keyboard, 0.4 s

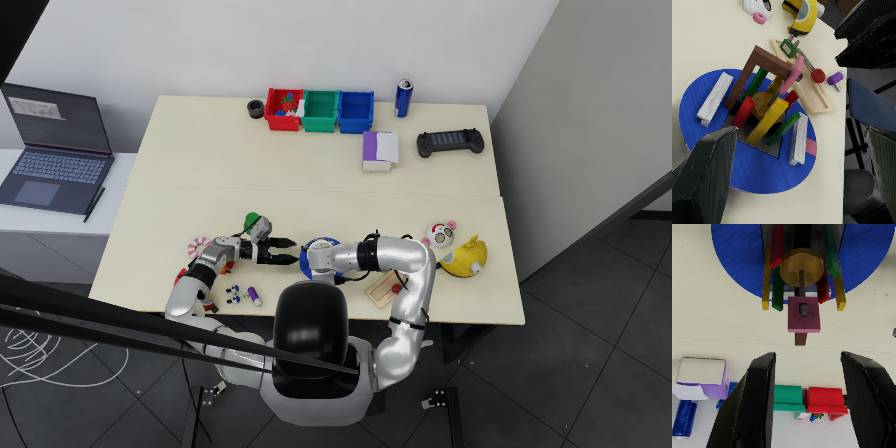R -53 898 401, -4 87 49, -100 0 -9, 32. L -129 927 410, 96 27 7, 20 -49 -85, 64. Camera 1058, -2 88 47, 100 2 0

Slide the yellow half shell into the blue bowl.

R> d13 f2 w2 e3 x9
